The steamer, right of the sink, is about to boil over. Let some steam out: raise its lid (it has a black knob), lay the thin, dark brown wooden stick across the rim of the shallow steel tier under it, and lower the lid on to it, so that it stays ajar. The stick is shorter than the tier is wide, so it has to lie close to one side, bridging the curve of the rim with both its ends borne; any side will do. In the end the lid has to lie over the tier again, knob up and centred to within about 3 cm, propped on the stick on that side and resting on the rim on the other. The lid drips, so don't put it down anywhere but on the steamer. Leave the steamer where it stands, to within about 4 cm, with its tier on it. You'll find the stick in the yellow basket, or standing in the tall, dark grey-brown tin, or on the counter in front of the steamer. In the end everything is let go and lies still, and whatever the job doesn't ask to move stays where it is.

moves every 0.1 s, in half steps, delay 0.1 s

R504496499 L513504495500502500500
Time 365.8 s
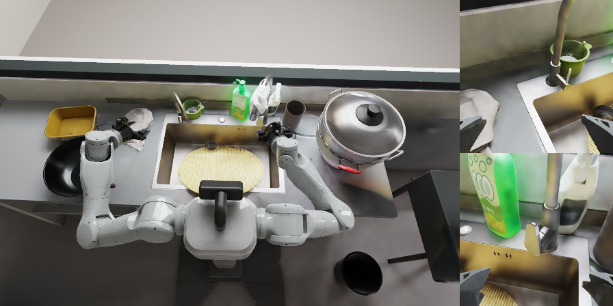C563 R548751411488559580599502514079e604747308 L402750417536557574590499457079e384741294

R508492500502500500500 L526508490500506502500
R516486500506502499500e532456489 L547516481503510503500
R520482498505502497500e541440482 L562520476503512503500
R524482497505502495500 L564522473503512503500e500494471
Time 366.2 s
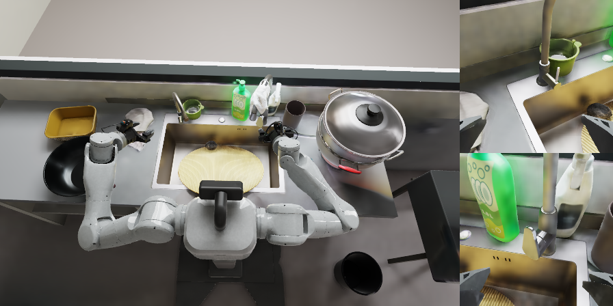C563 R550749411488557581599502513079e607743307 L409752414539556573588501453079e385742292

R524474499507502496500 L564520473503514505500e496486472
R528470498508502498500e531442473 L563526471501514506500
R532468497510502498500e534430468 L568522472503514505500
R526482498505502495500 L545518480501508504500
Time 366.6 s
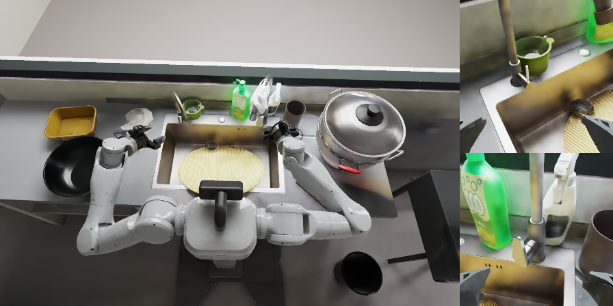C563 R555743411490553584599500512079e613734303 L422756409543555571583505445079e385742288

R522484497505502495500 L545516480500510502500e497490486
R528474498507502496500 L556520477503512503500e495486487
R534468496510502498500e511470467 L569526470501514506500
R522482497e507480478 L547518479500510502500
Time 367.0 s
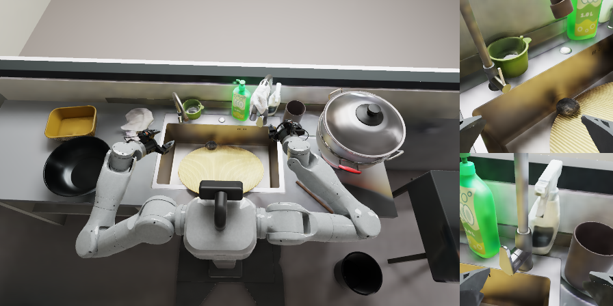C563 R561738411492548587599497510079e616727298 L432759405547555569579508439079e386741285

R522484497503502497500 L545516482500510502500
R526474498507502496500 L556520477501512504500
R532468497510502498500 L571524470503514505500
R520482496 L547516479503510503500
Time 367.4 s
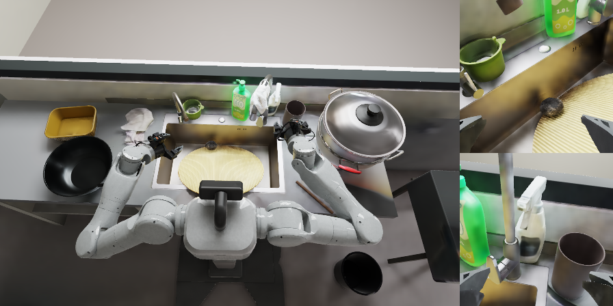C563 R566733410495544590599494509079e616727294 L443762401551555566574511434079e386741284

R520480498506502499500e498500484 L547516479500510502500e492486500
R526474498508502498500e500498482 L556518477501512504500e491484504
R533470499510504498500 L571524468501516504500
R522482499 L547516479502510502500
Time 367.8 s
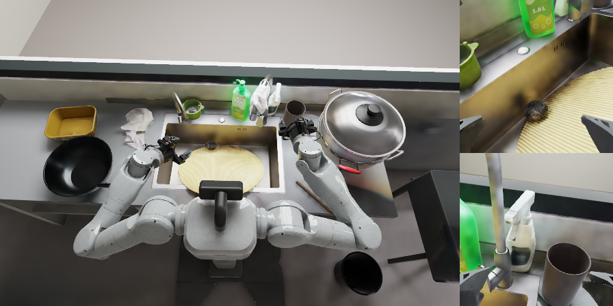C563 R571728410496539592599493507079e615730290 L453766397554556563568514428079e385740285

R522480499504502499500 L547514481503510503500
R528474498508502498500 L557516479503512505500
R538468497510504498500e497500478 L571518472503514503500
R524482499e504486483 L547512481502510502500
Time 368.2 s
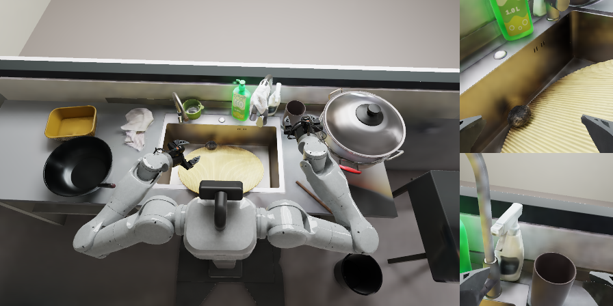C563 R576723410498535594599491506079e614732288 L464769393557556560563517424079e384739287

R525482501505502497500 L547512479502510502500
R529474500508502498500 L556516477503512505500
R536470498508504498500 L571520470503516503500
R526480498506504499500e501490485 L547512481502510502500
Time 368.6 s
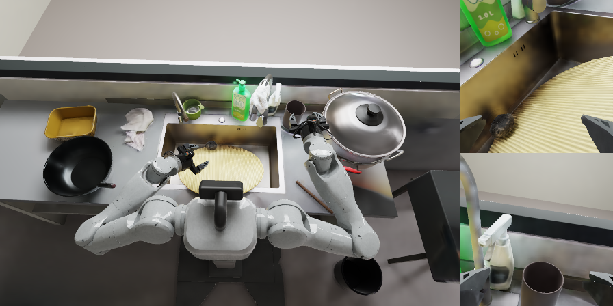C563 R581718409499530595599489504079e613732285 L474772389561556556556520420079e384740291

R524480499506502499500e502488483 L547512481500510502500
R528476498505502497500 L557516479503512503500
R538470497508504498500 L570516472505514503500
R526480498506502499500 L547510481502510502500
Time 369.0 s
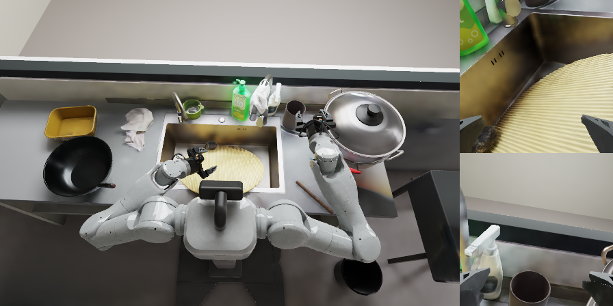C563 R586713409501525597599487502079e613731283 L484776384563557553549523416079e386744296

R526482498506504499500 L549508483500512502500
R532476497506504499500e500492484 L559514480501514506500
R540472495508504500500e500492482 L572514475501518506500
R543476490506504501500 L575510479501522506495
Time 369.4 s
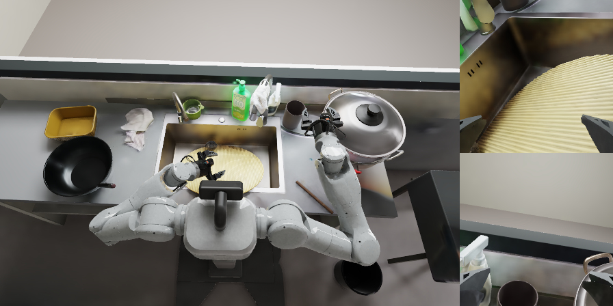C563 R591708409503520598599486500079e613732281 L495778381566558548541525412079e390750302

R544482488504504501500 L577508485501524506495
R542482488504504501500 L571504488501524506500
R544486484503506503500 L571504488500526508495
R547488479501506504500 L574504490500526510495
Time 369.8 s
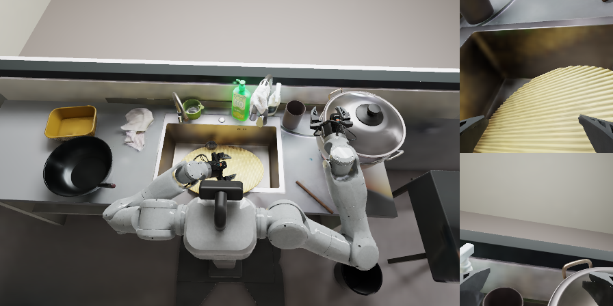C563 R599704406505517598599487497079e611733278 L510780377570562536525527407074e398756314

R547490479503506503500e494496475 L570502492502524508500
R549490481503506503500e494494473 L570504490502526508495
R549496479499506504500 L570506490500526508495e549490581
R549494479499506504500 L568504493500524508500
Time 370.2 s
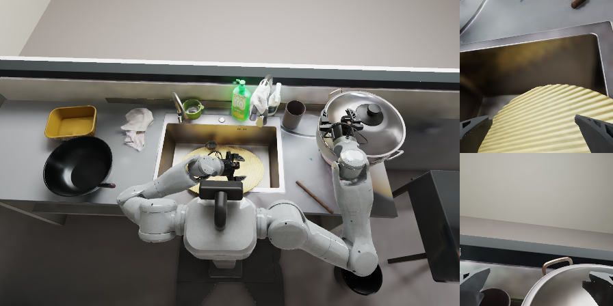C563 R608701402508516598599490494079e610734274 L524781375572566523506528404067e407757328

R547492479501504504500 L568506491502524510495
R549492479501506504500 L572506490502526510495
R547492479501506504500 L568504491500526510500
R545490480503506503500 L567504495502524510495
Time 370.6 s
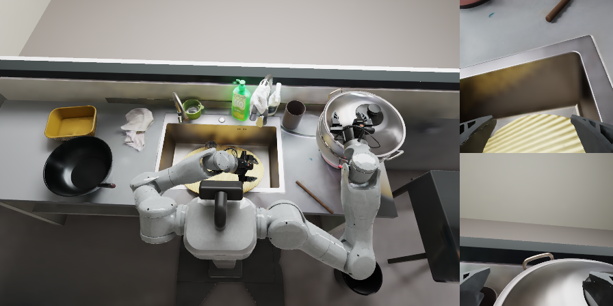C563 R616700398510516598599492491079e608736272 L538782372571570510487527405061e419755342

R548492477501506504500 L569506495502526510495
R546494477501506504500 L568506491500524508500
R549492479501506504500 L567506495500524510495
R549492479501504504500 L568508493500526510495
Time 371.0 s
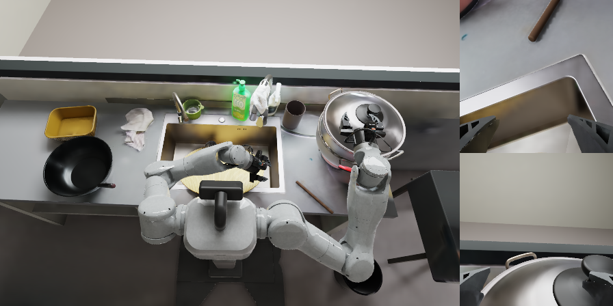C563 R625698394513515598599495488079e607736270 L552783370567574498469526409056e433750353

R547490479501506504500 L565506496502524510500
R546492477501506504500 L564508494502522510495
R544492478501504504500 L568506493502524510495
R547494479501506504500 L566506493502524510500
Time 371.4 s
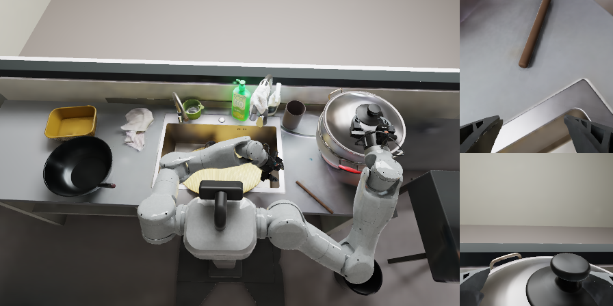C563 R633696390515515598599497485079e607736269 L566784367561578487451524416049e449743359

R535496484 L557506497502520508495
R524496488 L545506500500516508500
R518498490500502502500 L535506500499512506500
R515498493e500508508 L529504500501510504500
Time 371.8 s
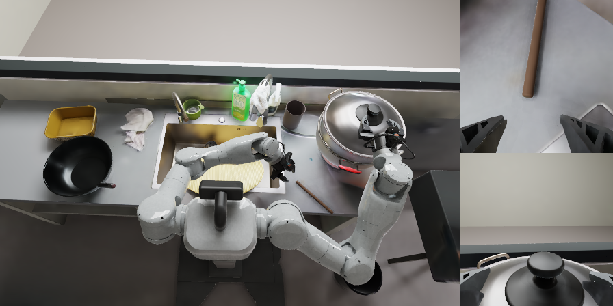C563 R639695387517514597598498483079e607736269 L577785366555581479438522424044e464737361

R513500495e500508508 L522504497501508504500
R511498495500502502500 L520502498501506504500
R507498496 L510502500
R505498497 L508502500500504502500
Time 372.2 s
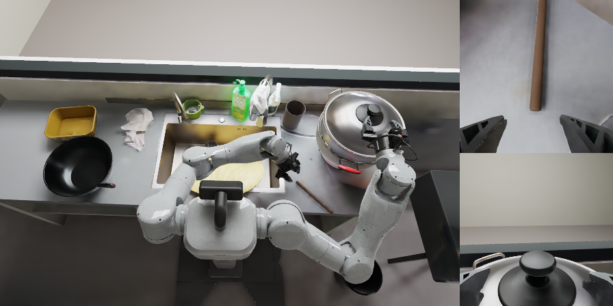C563 R641695386518515597598499482079e607737269 L582785365552582476434521428044e472733360

R505498497 L508502500
R506498499 L512502499498504502500
R506498499 L510502498
R506498499 L510500500500504502500
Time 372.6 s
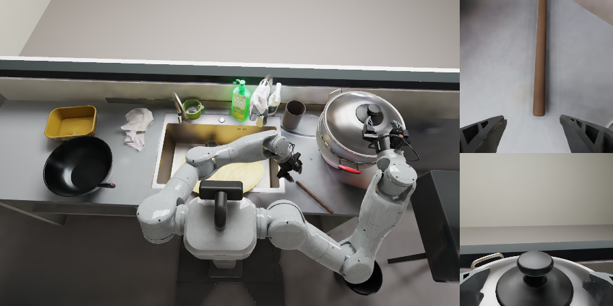C563 R642695386518515597598499482079e607737269 L584785365550582475432520429044e475732359

R505498497 L508500498
R503500497 L504500499
hold
hold
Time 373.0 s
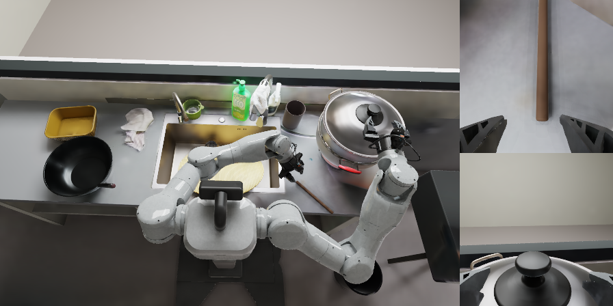C563 R642694386518515597598499482079e607736270 L585785365550583474431519430044e477731358

hold
R503506514 L500506498496502501500
R504514528 L501512496494504499500
R505524548 L504520491491502498494
R505528558 L505526487489502498494
R503530559 L507526484489502498500
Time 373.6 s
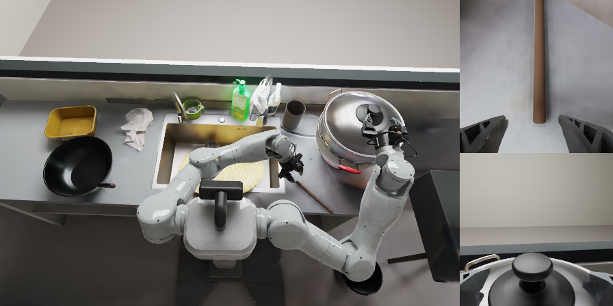C563 R643697392519514597598499481079e608735271 L585788364550581470430517431040e478732357

R502520536 L504518491494500499500
R503512530 L506516490496500501491
R505508532 L510516490498500500491
R504510534 L510518490498500500494
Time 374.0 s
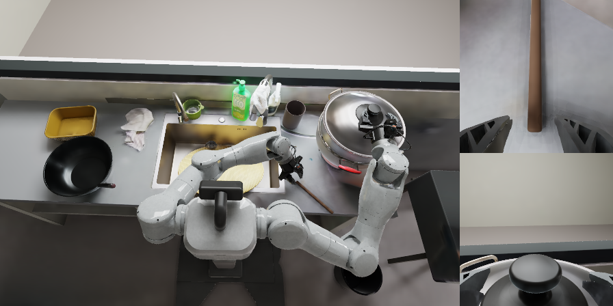C563 R644701400518514597598499481079e610733274 L587791362550580466429515431033e481733355

R504508526 L507516494
R503506522 L507514496
R502504518 L505510495
R501502512 L503508495
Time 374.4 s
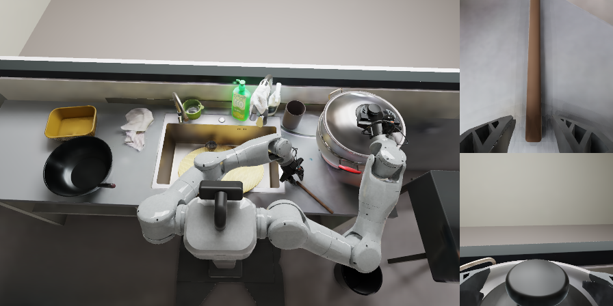C563 R645703405518515597598499482079e612731277 L588794361549580466429514431029e483734354

R502500510 L503508497
R503500512 L505508497
R503500512 L505508497
R503500512 L505508497
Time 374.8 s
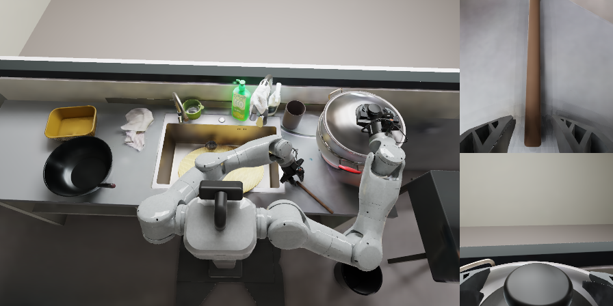C563 R645703407518515597598499482079e613730278 L589795360549580466429514431029e483734353

R502500510 L503506497
R501500506500502502460 L502504498500500500471
R500498502500502502460 L502504498500500498471
R500498500500500500460 L502502498500500498484
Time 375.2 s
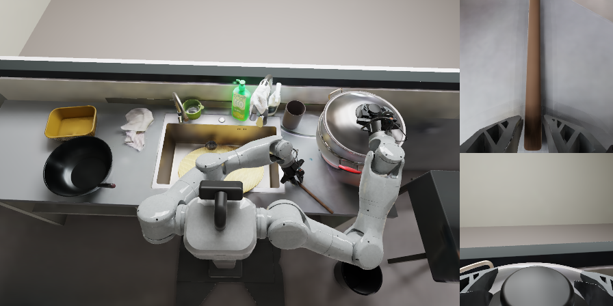C563 R645704409519515597598500481058e613729279 L589795360550580466429514431015e484734353

R498498500500498500460 L500502498500500500488e499492504
R498498500500500500460 L498502500500500500488e499492504
R500498500500500500460 L497504505502500502488
L498502502
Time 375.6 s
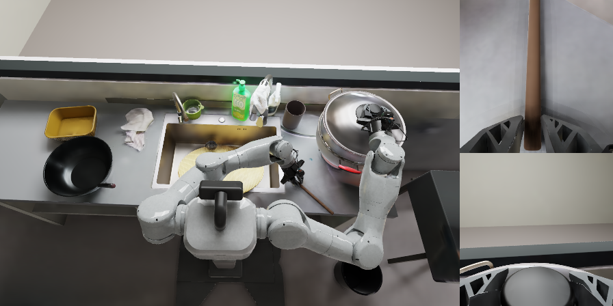C563 R645704409519515597598500481050e613729279 L589795360550579465429515431013e484734353

hold
hold
hold
R500492500 L500490500
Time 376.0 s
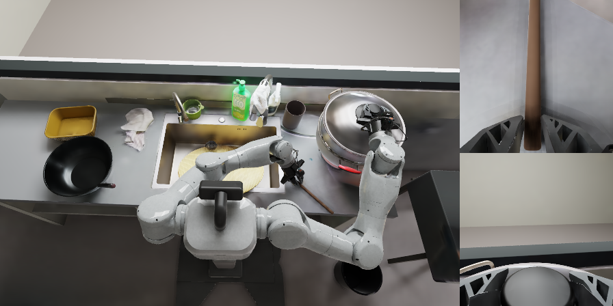C563 R645704409518515597598500481050e613729279 L589795360550580466429515431013e483733353

R500484500 L500480500
R503460505 L500442500501502496490
R508438508 L504410499502504489490
R514420517 L504388501505504485490
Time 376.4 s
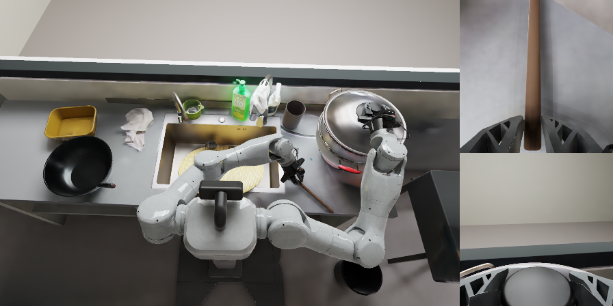C563 R645700409518516597598500482050e614726281 L589789360550579466429515431013e481732355

R518416527 L504380501506504482490
R522418532 L503374505508504482490
R521420530 L502374508507502486490
R515446519 L500392508506500488490
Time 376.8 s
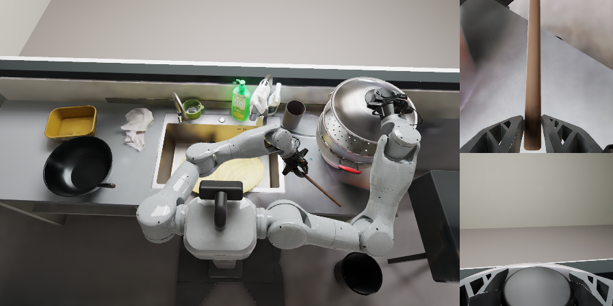C563 R649685415518516597598500481050e618717288 L589767362558575469430526433013e476726361

R507466511 L501408506506500490490
R504480507 L499418504505500493490
R501484506 L502444500503502495490
R500492502 L501444504503500493490
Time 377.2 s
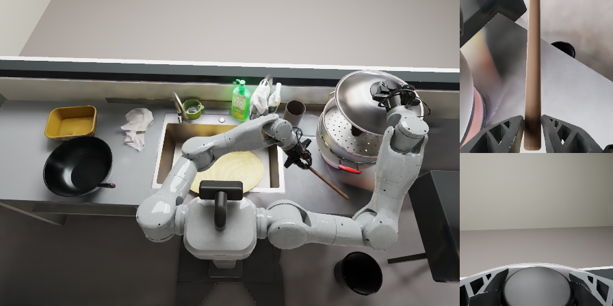C563 R651679417519515597598500481050e619711291 L589750364562573472432532434013e473720363

R500496500 L501434506505500493490
L502418510506500490490
L503446503503500493490
L508448510505498493490
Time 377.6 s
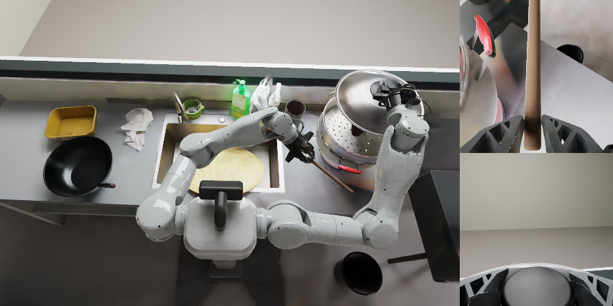C563 R651679417518515597598500481050e619711291 L589739366565571475434537434013e473715364

L515440521508494490490e499462504
L521426528511492487490e499454504
L510456518507496494490
L517464523507492494490
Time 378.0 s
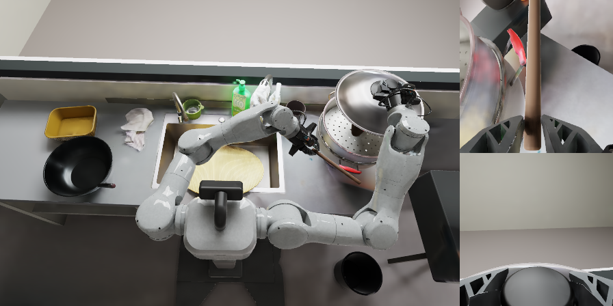C563 R651679417518515597598500481050e619711291 L591728370571568481440544434013e473709365

L532458532510488492490
L537448539514488491490
L523466521507494494490
L525478519505492497490
